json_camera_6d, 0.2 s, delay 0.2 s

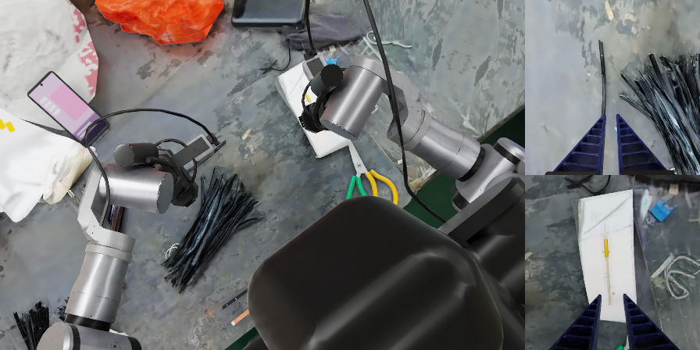R 129 -121 1137, -10 -5 99, 91 -41 7, 30. L -156 0 1138, 23 -9 97, 61 79 -7, 16. Camera 1173, 0 -17 -99
{"right": {"position": [0.129, -0.121, 1.137], "rotation": [-0.405, -0.910, -0.089, 0.908, -0.412, 0.075], "gripper": 0.030}, "left": {"position": [-0.156, 0.000, 1.138], "rotation": [0.757, -0.608, -0.240, 0.611, 0.788, -0.070], "gripper": 0.016}}

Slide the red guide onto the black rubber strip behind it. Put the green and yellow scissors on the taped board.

{"right": {"position": [0.169, -0.075, 1.131], "rotation": [-0.359, -0.932, -0.054, 0.930, -0.362, 0.065], "gripper": 0.043}, "left": {"position": [-0.124, 0.037, 1.115], "rotation": [0.750, -0.603, -0.271, 0.607, 0.791, -0.081], "gripper": 0.017}}
